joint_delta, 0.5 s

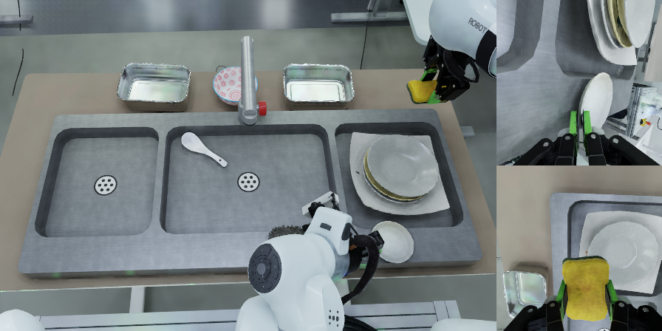R joints -11 -8 10 -117 2 109 85, 515 -406 233, 0 -1 -100, -100 -8 0, 44. L joints 39 -63 -104 -116 -122 147 -16, 227 -280 68, 26 -72 -64, 22 -60 76, 5. Camera -4 4 878, 48 -3 -88, -4 -100 2

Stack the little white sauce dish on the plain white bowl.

R500500500500500500500461 L472546548467561489488495
